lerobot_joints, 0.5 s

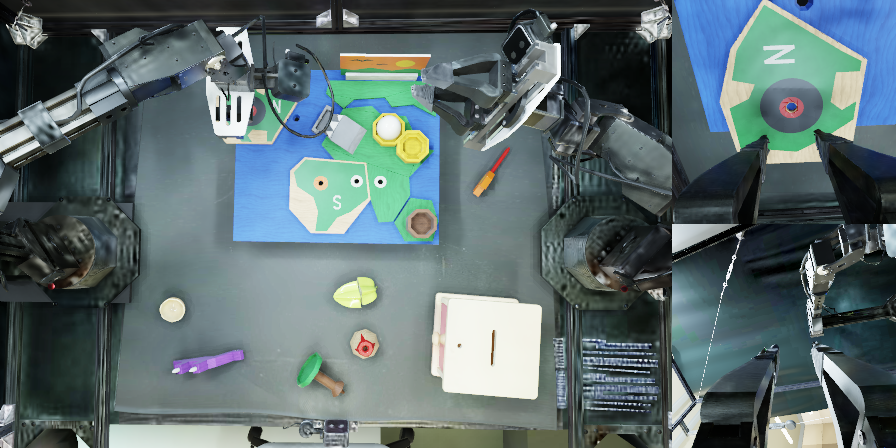R joints -43 -25 45 -47 -41 154, 182 -100 378, 23 96 16, -28 22 -93, 22. L joints 35 10 5 2 74 35, 241 156 136, 2 1 -100, -100 1 -2, 31. Camera 6 -14 861, 5 2 -100, 0 -100 -2
{"right_j1.pos": -43.2, "right_j2.pos": -25.1, "right_j3.pos": 44.6, "right_j4.pos": -46.8, "right_j5.pos": -41.2, "right_j6.pos": 153.9, "right_grip.pos": 37, "left_j1.pos": 35.3, "left_j2.pos": 9.9, "left_j3.pos": 4.8, "left_j4.pos": 2.0, "left_j5.pos": 74.5, "left_j6.pos": 34.6, "left_grip.pos": 52}

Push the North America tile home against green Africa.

{"right_j1.pos": -43.2, "right_j2.pos": -25.1, "right_j3.pos": 44.6, "right_j4.pos": -46.8, "right_j5.pos": -41.2, "right_j6.pos": 153.9, "right_grip.pos": 36, "left_j1.pos": 35.6, "left_j2.pos": 10.2, "left_j3.pos": 6.3, "left_j4.pos": 2.2, "left_j5.pos": 73.9, "left_j6.pos": 34.7, "left_grip.pos": 53}
